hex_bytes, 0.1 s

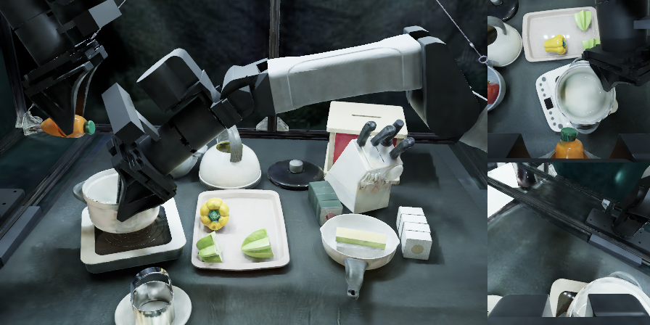R -171 380 565, -79 58 -19, -37 -20 90, 7. L -259 276 651, 45 89 -3, -8 0 -100, 28. Camera 474, 0 47 88, 100 0 0

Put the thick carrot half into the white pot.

8348117E97F381B7F9FFF800800800800800800FFF
